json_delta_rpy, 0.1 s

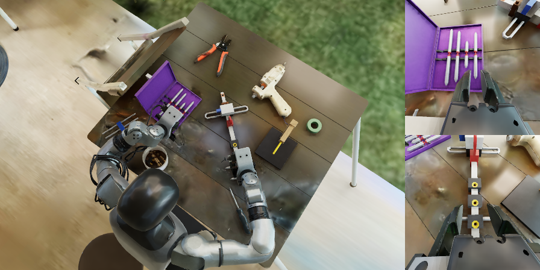R 342 -74 41, 45 54 -71, 76 -65 -1, 44. L 316 193 33, 68 5 -74, -3 -100 -9, 17. Camera 51 -151 1237, 23 19 -96, 61 -79 -1

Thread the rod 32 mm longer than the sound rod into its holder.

{"right": {"position": {"x": 1.3, "y": 1.3, "z": -5.9}, "rotation": {"roll": 0.0, "pitch": 0.0, "yaw": -0.2}}, "left": {"position": {"x": 1.0, "y": -0.5, "z": -1.6}}}
